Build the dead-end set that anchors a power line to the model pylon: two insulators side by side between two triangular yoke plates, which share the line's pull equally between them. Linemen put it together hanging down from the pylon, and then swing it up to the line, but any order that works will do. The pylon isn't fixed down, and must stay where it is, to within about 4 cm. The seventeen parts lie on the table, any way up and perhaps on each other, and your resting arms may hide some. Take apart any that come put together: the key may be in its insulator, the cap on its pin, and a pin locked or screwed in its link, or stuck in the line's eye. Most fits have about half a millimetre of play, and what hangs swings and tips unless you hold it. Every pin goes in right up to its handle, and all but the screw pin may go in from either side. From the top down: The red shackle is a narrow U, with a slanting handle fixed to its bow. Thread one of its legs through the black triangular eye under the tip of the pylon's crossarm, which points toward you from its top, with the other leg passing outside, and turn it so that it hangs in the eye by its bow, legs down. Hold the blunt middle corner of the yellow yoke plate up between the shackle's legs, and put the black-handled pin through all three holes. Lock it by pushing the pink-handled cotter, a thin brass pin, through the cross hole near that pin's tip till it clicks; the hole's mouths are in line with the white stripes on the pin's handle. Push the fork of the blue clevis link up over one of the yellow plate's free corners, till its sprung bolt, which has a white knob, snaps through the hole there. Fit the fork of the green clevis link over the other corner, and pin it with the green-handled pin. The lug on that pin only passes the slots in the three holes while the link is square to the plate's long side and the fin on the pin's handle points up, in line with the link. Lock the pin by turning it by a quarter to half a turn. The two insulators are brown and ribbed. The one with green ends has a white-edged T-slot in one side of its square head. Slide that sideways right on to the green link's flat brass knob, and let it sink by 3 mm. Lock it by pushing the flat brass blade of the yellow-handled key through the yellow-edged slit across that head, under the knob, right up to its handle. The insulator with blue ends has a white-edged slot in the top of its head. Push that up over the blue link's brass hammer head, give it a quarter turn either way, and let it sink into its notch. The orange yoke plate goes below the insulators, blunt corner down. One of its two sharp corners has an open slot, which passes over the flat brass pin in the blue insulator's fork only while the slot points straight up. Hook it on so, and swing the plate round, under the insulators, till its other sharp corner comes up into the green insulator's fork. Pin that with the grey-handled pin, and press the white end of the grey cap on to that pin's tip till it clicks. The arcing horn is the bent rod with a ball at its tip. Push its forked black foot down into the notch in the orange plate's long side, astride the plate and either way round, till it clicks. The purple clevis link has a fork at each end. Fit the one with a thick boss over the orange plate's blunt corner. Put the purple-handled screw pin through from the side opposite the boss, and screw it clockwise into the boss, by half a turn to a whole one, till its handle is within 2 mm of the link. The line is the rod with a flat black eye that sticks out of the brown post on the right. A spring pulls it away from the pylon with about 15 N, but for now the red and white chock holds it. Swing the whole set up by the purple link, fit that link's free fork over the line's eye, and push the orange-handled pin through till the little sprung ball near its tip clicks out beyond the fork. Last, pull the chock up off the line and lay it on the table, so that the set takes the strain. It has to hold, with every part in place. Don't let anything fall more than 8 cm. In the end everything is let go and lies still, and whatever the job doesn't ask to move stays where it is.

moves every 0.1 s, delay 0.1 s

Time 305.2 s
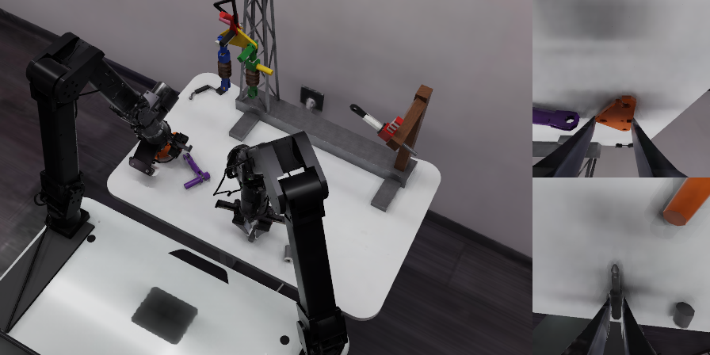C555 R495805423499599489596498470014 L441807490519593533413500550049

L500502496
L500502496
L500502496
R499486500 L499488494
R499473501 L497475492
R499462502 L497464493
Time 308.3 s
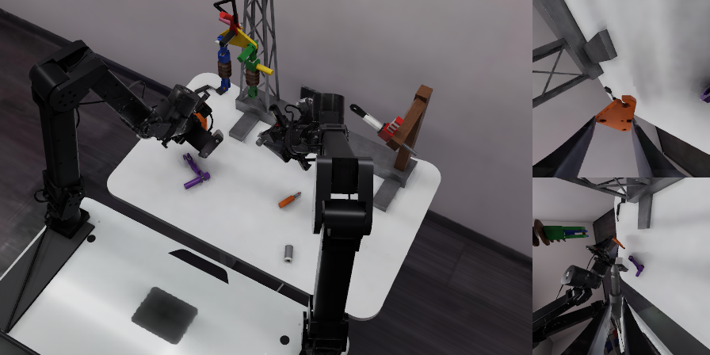C555 R498761457429555544544584468013 L458788501525564573438568462049

R496491501503498502490 L511480509506485477490
R497494501502499501490 L510479509505485477490
R498498500 L510478508505485476490
L510477508505485476490
L509477507505486476490
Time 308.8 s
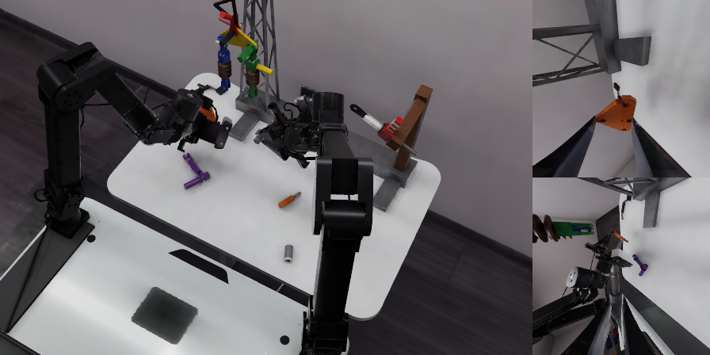C555 R497759457427552544543585471013 L462785502527554580468583454049

L508478506505487476490
L508478505505487475490
L508477505504487475490
L507476505504487475490
L506477504504488474490
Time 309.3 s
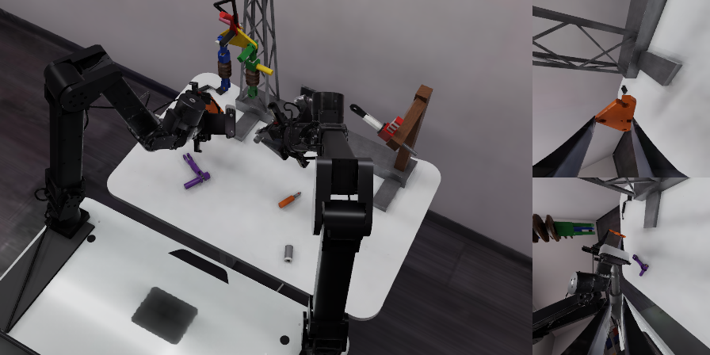C555 R497759457427552544543585471013 L465780503528544585506588453049

L505477504504488474490
L505477503504489474490
L504480504504492481490
L503481503503493482490
L502481502503492481490
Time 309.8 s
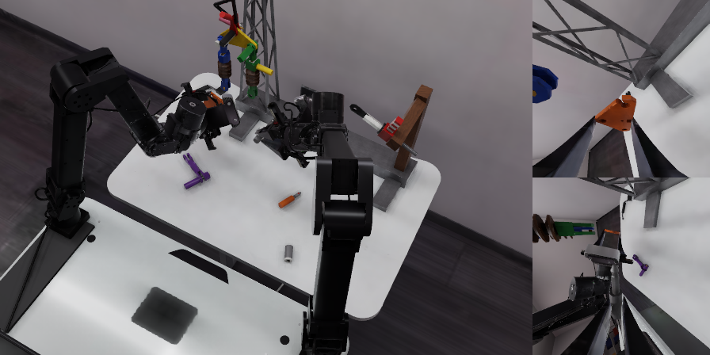C555 R497759457427552544543585471014 L467777502529536589533583455049

L502481502503492482490
L502481502503492481490
L502480501503492479490
L502482501503493481490
L501484502503495487490
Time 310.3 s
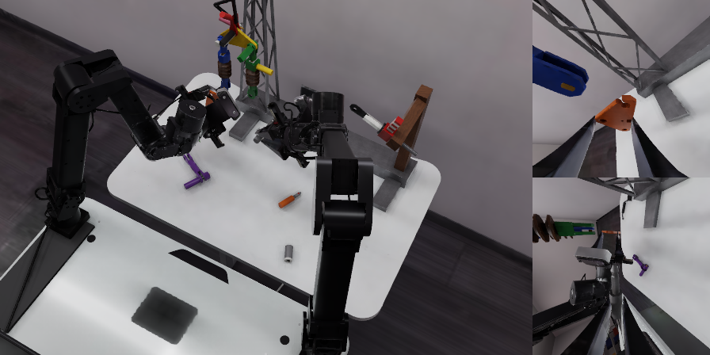C555 R497759457427552544543585471014 L469774501528530591556572459049

L500486504503496493490
L500487503503497495490
L500487503503497495490
L500487503503497495490
L501489503503498496490
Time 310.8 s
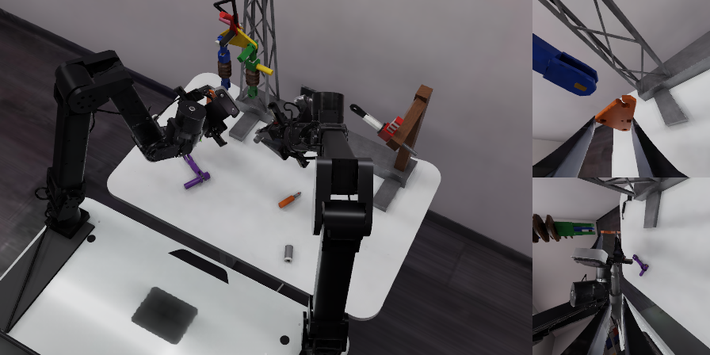C555 R497759457427552544543585471014 L468774501527529592559570460049

L501492502502499497490
L500495501
L500498500
hold
hold
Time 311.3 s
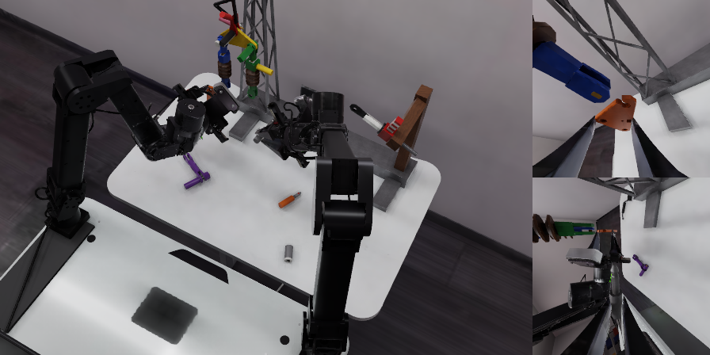C555 R497759457427552544543585471014 L469771502527526593562569463049

hold
L499496500500499501490
L498491500
L498493500
L499498500
L499503500
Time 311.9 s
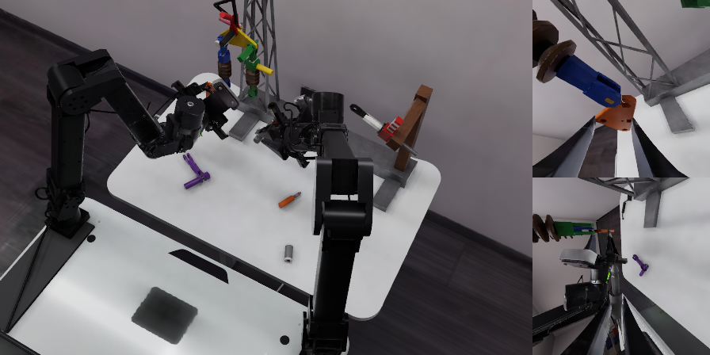C555 R497759457427552544543585471014 L468768502526525593563569464049

hold
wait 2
L499500500
hold
L499498501
L499498501
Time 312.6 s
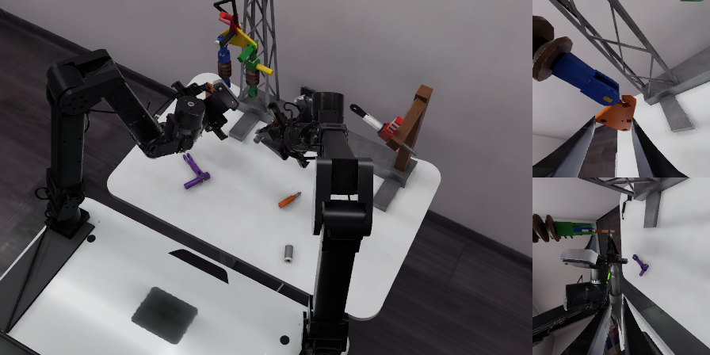C555 R497759457427552544543585471014 L468769502526526593562569463049

L500497500
L500497500
L500495500
L501493500
L501491501
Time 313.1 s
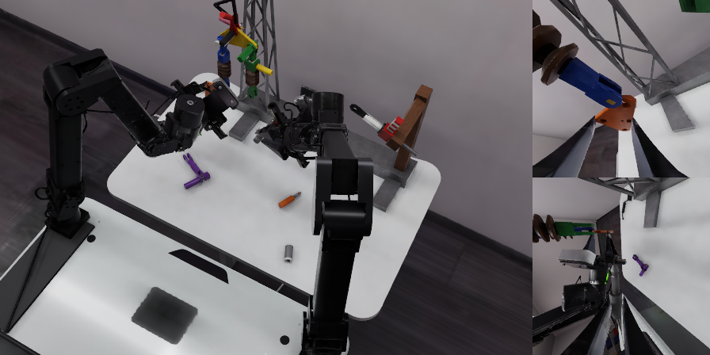C555 R497759457427552544543585471014 L468767502526526593562570463049

L500491501
L500491500
L500491500
L500494501
L501496501
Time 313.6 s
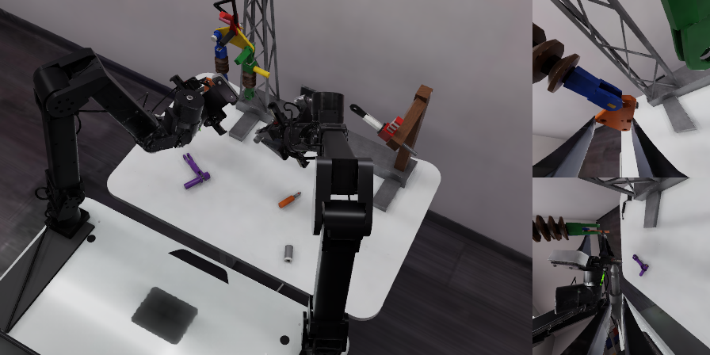C555 R497759457427552544543585471014 L468764502526526593561570463049

L501497501
L501497501
L501497501
L500497501
L500498500
